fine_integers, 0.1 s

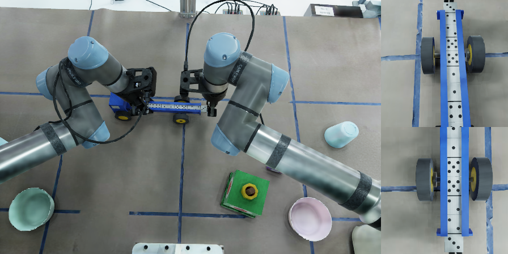R 545 -90 54, 1 0 -100, 100 -3 1, 4. L 549 115 42, 0 -35 -94, -100 1 -1, 33. Camera 195 -22 807, 35 0 -94, 2 -100 1
54453,-8978,5375,22485,21847,79,402,54860,11506,4236,20176,-20469,3681,3326

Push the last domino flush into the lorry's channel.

54410,-8509,5378,22483,21860,102,387,54876,11526,4233,20190,-20470,3675,4
